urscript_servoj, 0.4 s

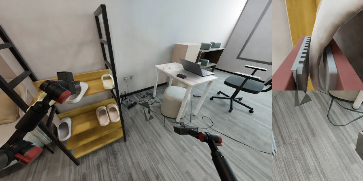R joints 112 -79 -87 -75 16 53 -8, 597 -384 546, 71 1 -71, 0 -100 -2, 70. L joints -133 -72 123 -107 6 87 47, 707 433 944, 88 21 -43, -42 -9 -90, 10. Torso joints 353. Base. Camera 102 -3 1270, 83 -1 -55, -2 -100 -1
servoj([1.9498, -1.3733, -1.5139, -1.3129, 0.2742, 0.9252, -0.1317]) # right
rq_move(0) # right
servoj([-2.3269, -1.2528, 2.1490, -1.8622, 0.1117, 1.5203, 0.8169]) # left
rq_move(218) # left
set_torso([0.353])
set_base([0.000, 0.000, 0.0000])

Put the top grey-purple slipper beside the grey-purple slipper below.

servoj([-2.2794, -1.5116, 2.0903, -2.1230, 0.2134, 1.7839, 0.8979]) # left
rq_move(255) # left
